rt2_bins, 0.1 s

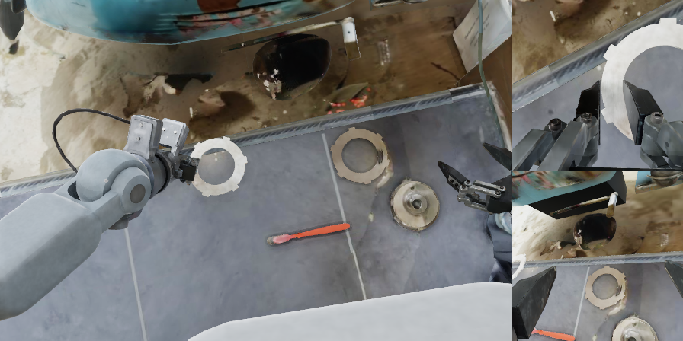R 292 -315 248, 75 38 -54, 25 -92 -30, 91. L 388 107 73, 28 -31 -91, -42 -89 17, 19. Camera 114 31 1194, 21 -3 -98, -15 -99 0

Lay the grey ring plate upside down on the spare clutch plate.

0 127 128 128 131 129 128 38 128 127 131 127 129 128 255
